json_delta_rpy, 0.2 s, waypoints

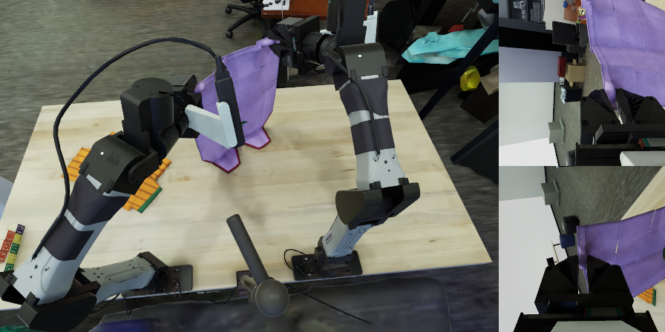R 464 -118 426, 77 52 -38, -33 -19 -93, 11. L 335 62 413, 90 -30 -31, -36 -11 -93, 12. Camera -112 -20 851, 48 -3 -87, -8 -100 -1

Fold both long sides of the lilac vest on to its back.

{"right": {"position": {"x": -15.7, "y": -14.6, "z": -13.5}, "rotation": {"roll": -0.4, "pitch": -0.5, "yaw": 3.0}, "grip": 0.00}, "left": {"position": {"x": -21.6, "y": -10.4, "z": 6.1}, "rotation": {"roll": -4.9, "pitch": -4.0, "yaw": 0.2}, "grip": 0.00}}
